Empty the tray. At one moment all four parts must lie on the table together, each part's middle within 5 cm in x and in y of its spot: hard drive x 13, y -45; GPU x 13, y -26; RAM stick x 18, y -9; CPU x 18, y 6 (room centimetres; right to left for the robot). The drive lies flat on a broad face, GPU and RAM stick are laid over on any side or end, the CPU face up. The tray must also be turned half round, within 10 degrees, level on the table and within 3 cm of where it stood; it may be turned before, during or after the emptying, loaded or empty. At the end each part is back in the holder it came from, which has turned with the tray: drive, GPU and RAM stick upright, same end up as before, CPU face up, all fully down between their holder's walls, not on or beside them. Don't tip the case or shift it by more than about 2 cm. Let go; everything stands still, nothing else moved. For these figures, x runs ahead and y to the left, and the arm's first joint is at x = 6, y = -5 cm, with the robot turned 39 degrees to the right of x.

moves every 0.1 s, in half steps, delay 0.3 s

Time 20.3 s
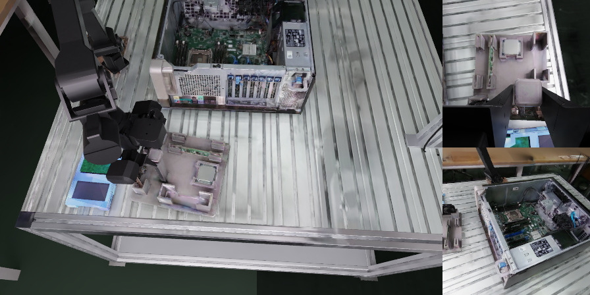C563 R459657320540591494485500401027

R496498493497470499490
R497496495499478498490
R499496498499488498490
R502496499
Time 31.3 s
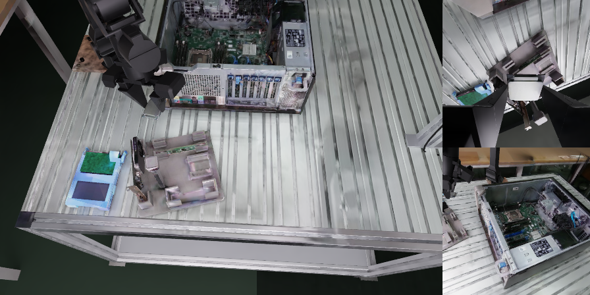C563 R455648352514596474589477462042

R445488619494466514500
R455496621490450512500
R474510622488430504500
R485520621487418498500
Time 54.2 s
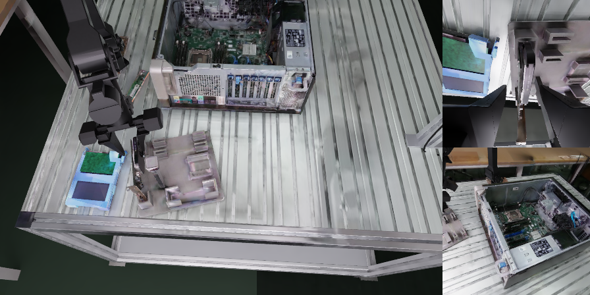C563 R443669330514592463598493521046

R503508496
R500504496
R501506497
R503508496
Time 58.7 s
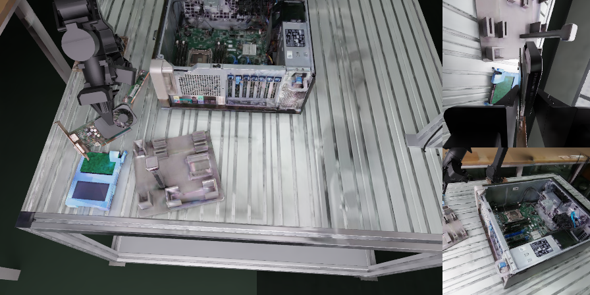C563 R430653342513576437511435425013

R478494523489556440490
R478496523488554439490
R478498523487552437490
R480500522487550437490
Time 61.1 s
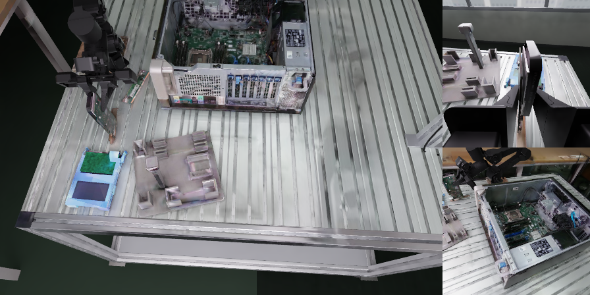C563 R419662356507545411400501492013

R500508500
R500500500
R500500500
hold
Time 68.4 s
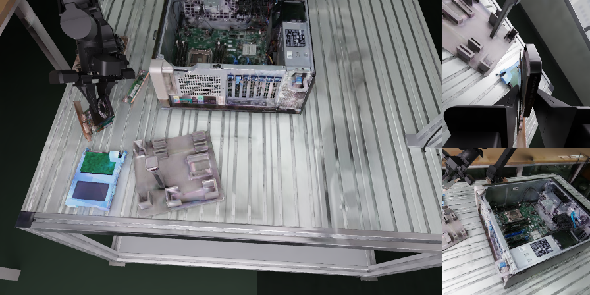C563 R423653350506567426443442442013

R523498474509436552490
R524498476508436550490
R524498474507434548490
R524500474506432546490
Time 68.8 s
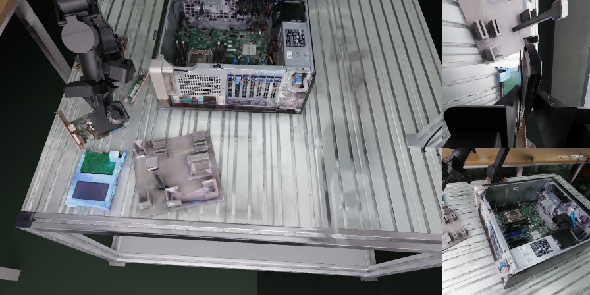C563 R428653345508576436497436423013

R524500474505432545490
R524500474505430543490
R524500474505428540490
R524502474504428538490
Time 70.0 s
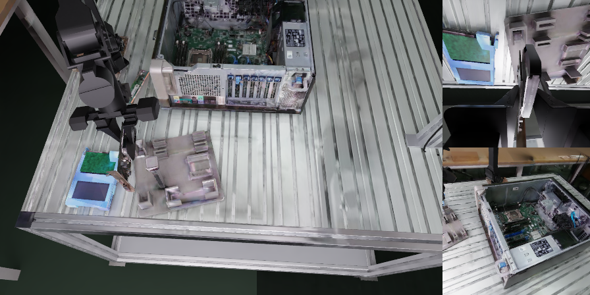C563 R443658330513591461599492513013

R501506497
R499498498
hold
R502496499
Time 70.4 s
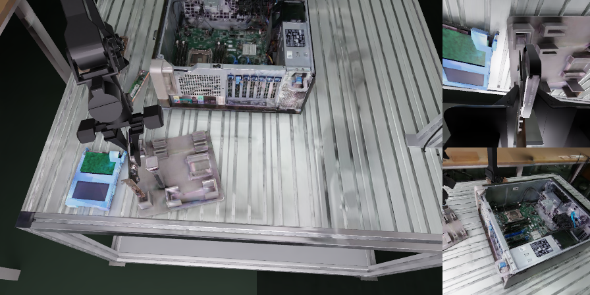C563 R444664329513592463598494521013

R502496499
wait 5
R498504501
R498508501
R498510501
R498508501
R498512501
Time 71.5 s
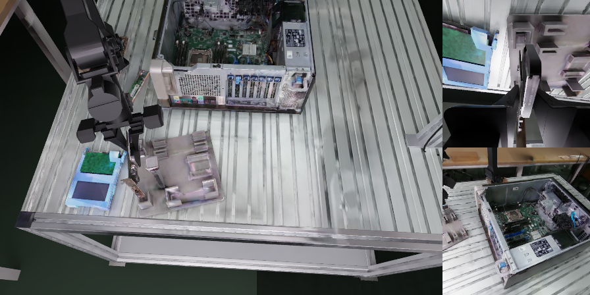C563 R444664329513592462598494521013

R501512502
R501512502
R501508502
R500508500
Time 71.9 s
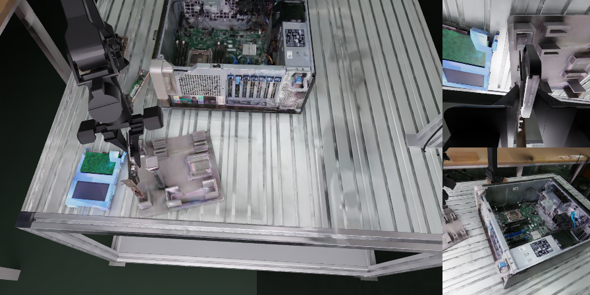C563 R443666329513592462598494521013

R498510501
R499514503
R501514502
R500508500
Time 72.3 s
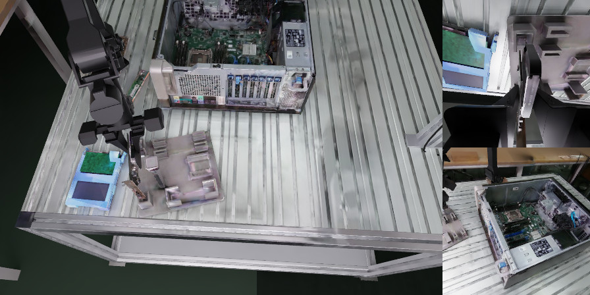C563 R444667329513592462598494521013

R500508500
R501510502
R498512501
R501512502
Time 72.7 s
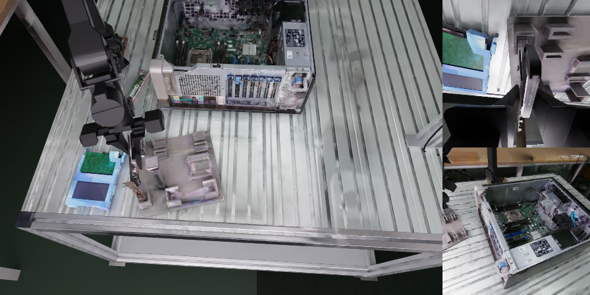C563 R443669329513592462598494521013

R501508502
R499508503
R498510501
R500512500
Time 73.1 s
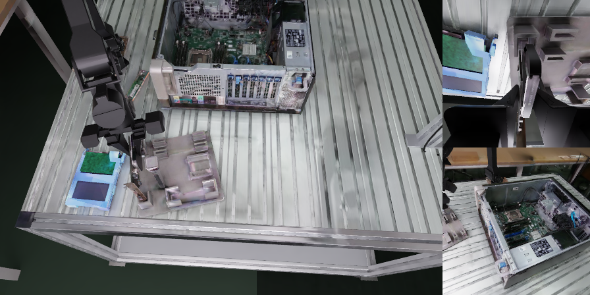C563 R444670329513592462598494521013

R500512500
R500506500
R501508502
R501510502
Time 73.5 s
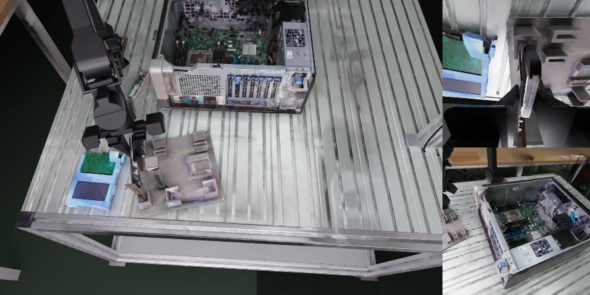C563 R444672329513592462598494521013

R499512503
R498508501
R498510501
R500510500
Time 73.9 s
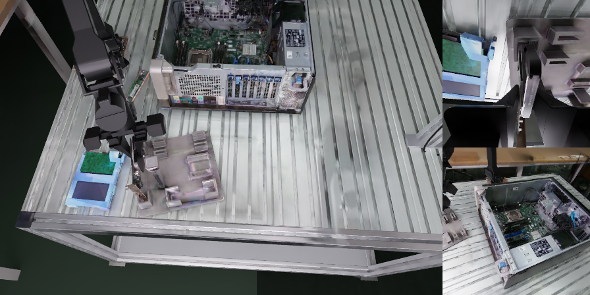C563 R444673329513592462598494521013

R501512502
R499508503
R499506503
R500500500
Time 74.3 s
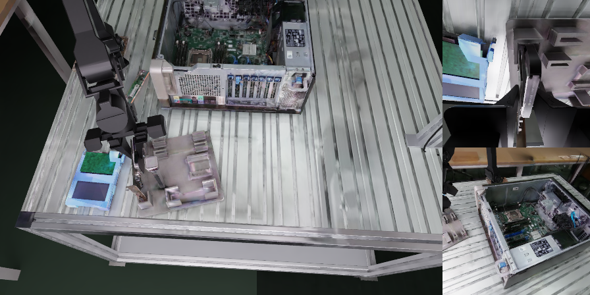C563 R444675329514592462598494521013

R500500500500500500490
hold
hold
hold
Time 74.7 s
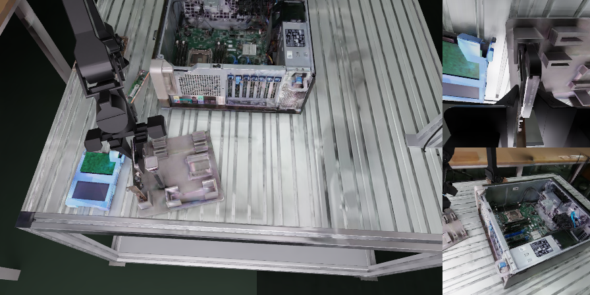C563 R444675328514592462598494521013

R500502500500500500532
R500502500500500500532
R499502503500500500527
R498500501500500500505
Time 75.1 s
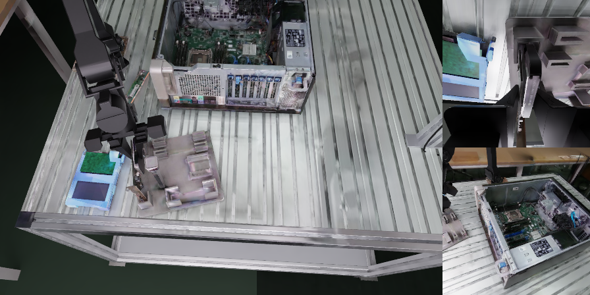C563 R444674328514591462598494521015

R500500500
hold
hold
hold
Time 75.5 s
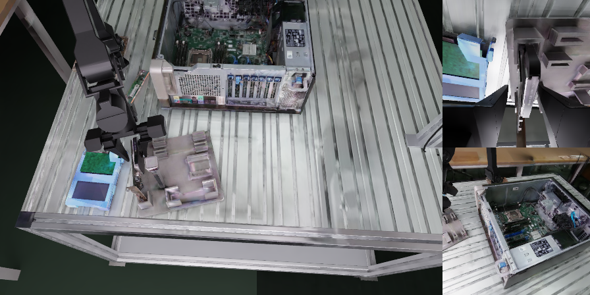C563 R444675329514591461598494521042

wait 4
R497484508
R494466514
R492450520
R492442523502500499500
R477452551515512494500
R462466581528522490500
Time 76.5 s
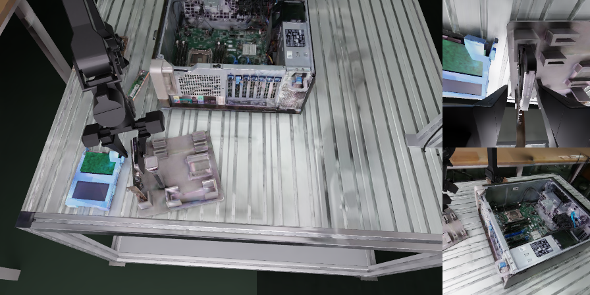C563 R443670330514591462598494521042

R453496604546532489505
R453522616556534491505
R452534623566542492505
R454532622570548495500
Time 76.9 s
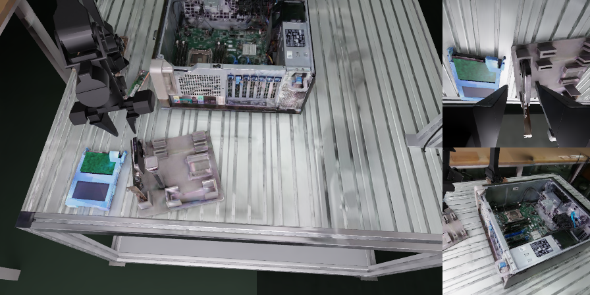C563 R437662342514595473599488510043

R456532618572552498500
R456534614572552503500
R477542585549534503500
R495548555526518502500
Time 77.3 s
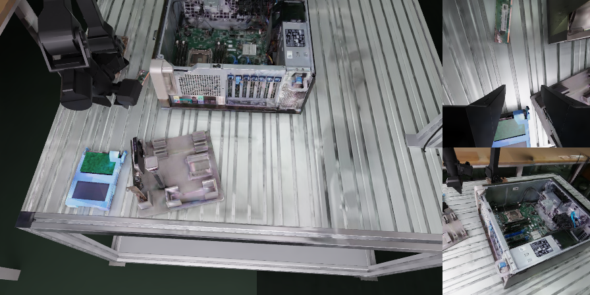C563 R427668366516598513596488474048

R507546530509506500500
R508540519
R505522509
R502508504
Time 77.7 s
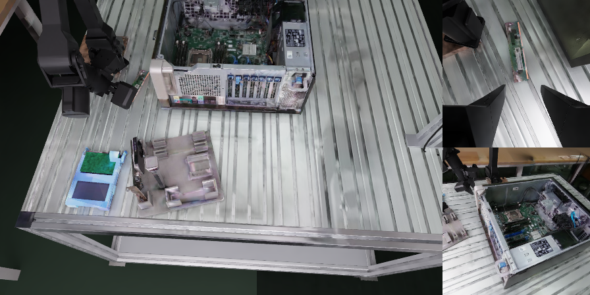C563 R423677381519591536588500452048

hold
hold
R501502502
R501506502
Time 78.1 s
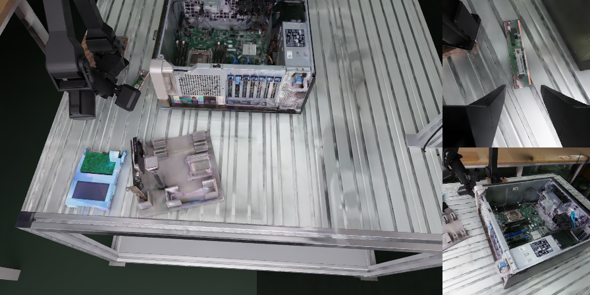C563 R424681382520591537588501452048

R502508504501498502500
R502508504
R502508504
R501508502
R502510504
R502510504
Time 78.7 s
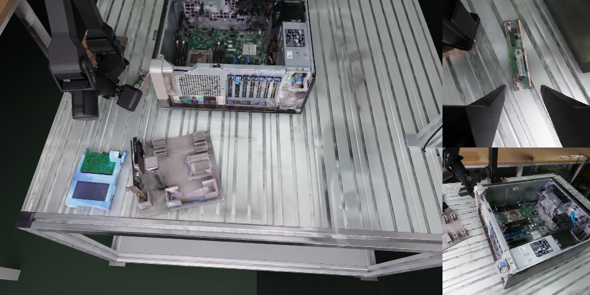C563 R424682383519591537588501453048

R502508504
R502506504
R502508504
R502508504
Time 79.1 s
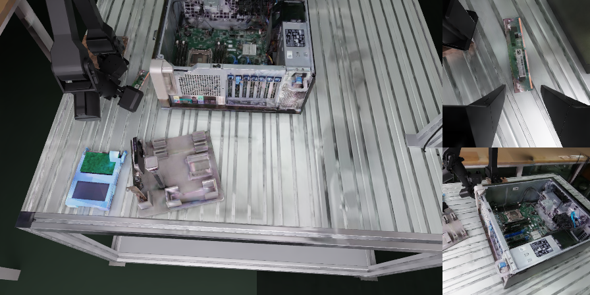C563 R424684384519591537588501453048

R502508504
R502506504
R502508504
R502508504
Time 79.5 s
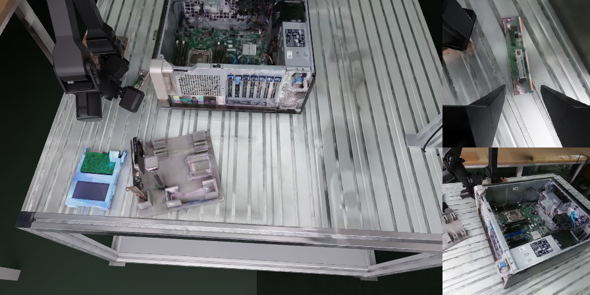C563 R425685384519591537588501453048

R503508501
R502508504
R501506502
R501508502
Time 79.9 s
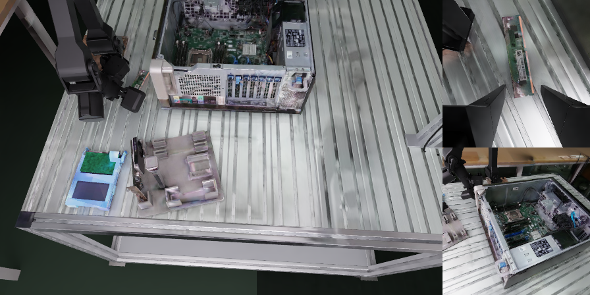C563 R425687385519591537588501453048

R501508502
R501508502
R501508502
R500510500
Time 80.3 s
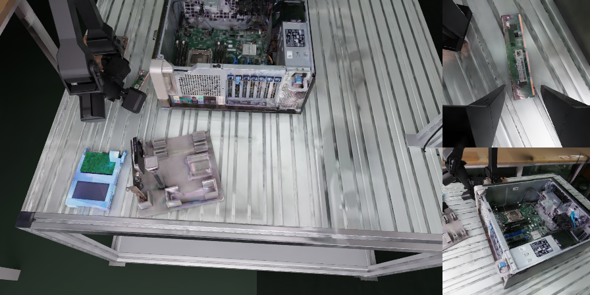C563 R425688385519591537588501453048

R500500500
R500500500500500500500
R501500497
R500498500
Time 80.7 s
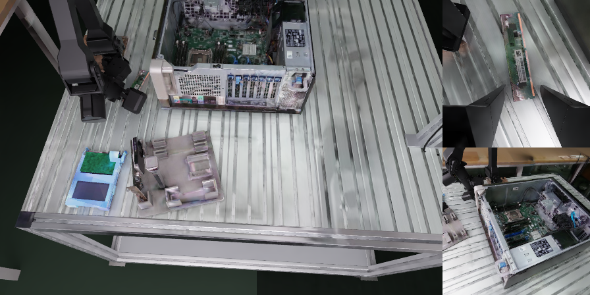C563 R425688385519591537588501452048

hold
hold
hold
R499500498500500500495
R499500498500500500495
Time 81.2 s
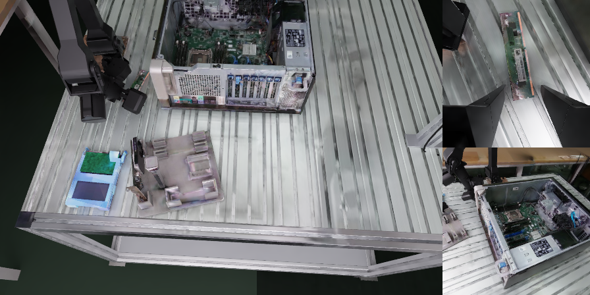C563 R425688385519591537588501452048

R500500500500500500492
R500500500500500500492
R500500500500500500492
R500500500500500500492
R500500500500500500492
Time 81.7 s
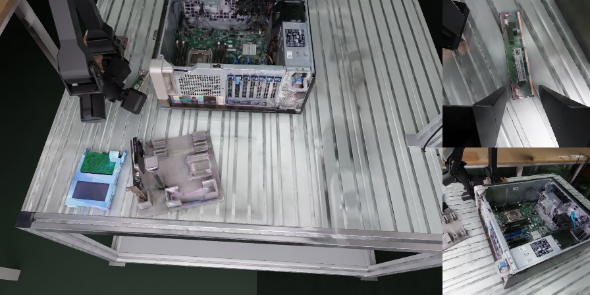C563 R425688385519591537588501452037

R500500500500500500492
R500500500500500500492
R500500500500500500495
R500500500500500500495
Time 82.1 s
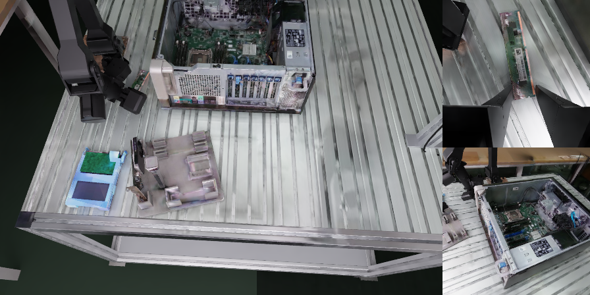C563 R425688385519591537588501452029

R500500500500500500506
hold
hold
hold
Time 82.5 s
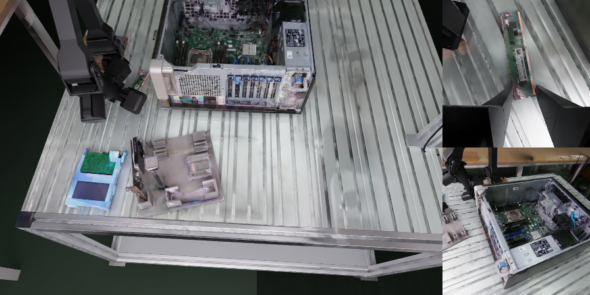C563 R425688385519591537588501452029

R500480500
R500460500
R499442473500510504500
R498434449501518511500
R497434413494516519500
R498440397489510522500
R505442386478498523500
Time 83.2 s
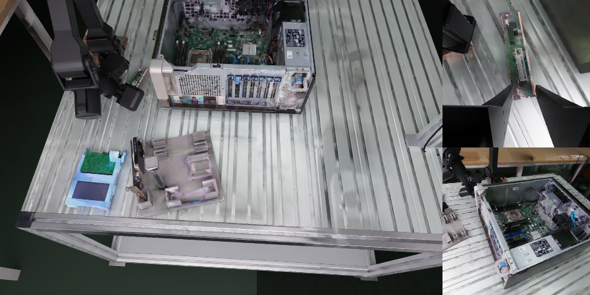C563 R425680381519591536586502449029

R512440385474490523500
R523438389474506516500
R528440390477528508500
R538440392484556491500
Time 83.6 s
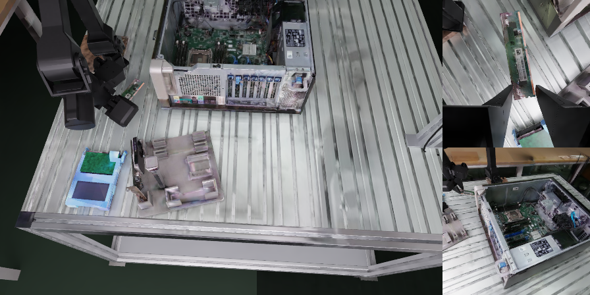C563 R426668360507596525583509445029

R544438395489570479500
R551436399495580469500
R555438399499582464500
R555446403505582463500
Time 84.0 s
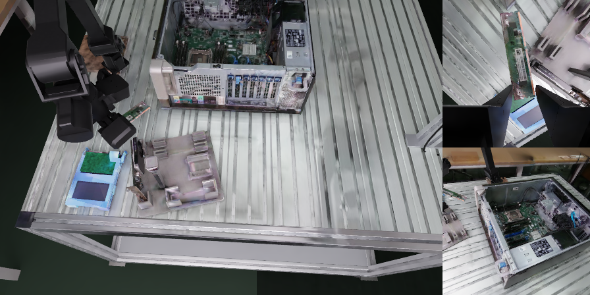C563 R432656338509599510567501426029

R552452405509578466500
R534492444513554477500
R517528484516530487500
R505540502510510497500
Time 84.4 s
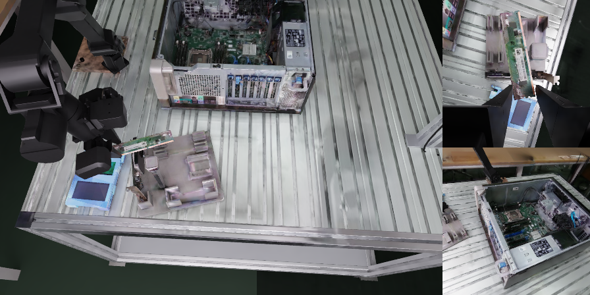C563 R442645318534594498515493401029

R503534501
R500518500
R500506500
hold
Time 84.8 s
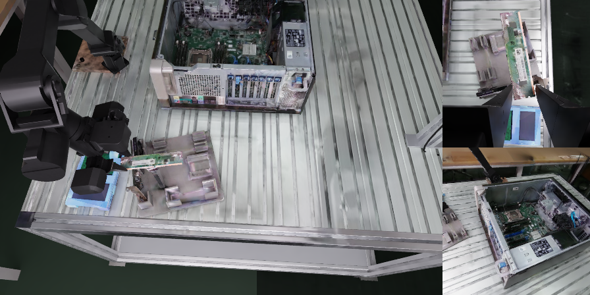C563 R446650314540592498494501400029

hold
hold
hold
R497502499
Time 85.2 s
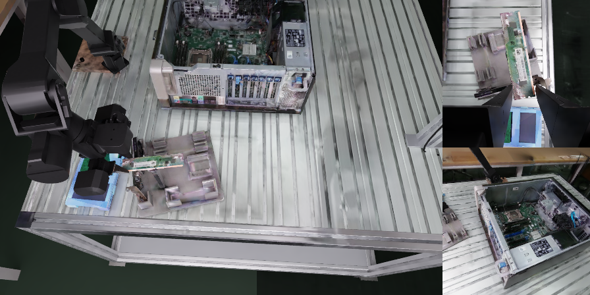C563 R446651314540592498494501400029

R498504501500502500500
R501504502
hold
R500502500502500499523
R500502500502500499523
R500500500500500500515
hold
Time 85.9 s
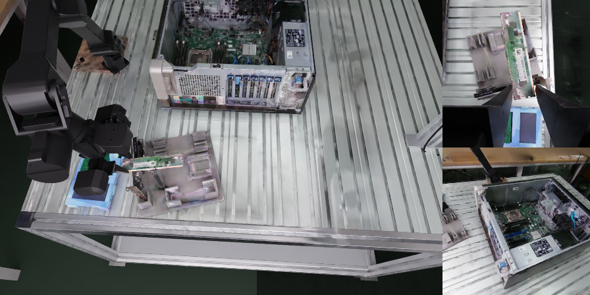C563 R446652314540592498493500400033

hold
hold
hold
hold
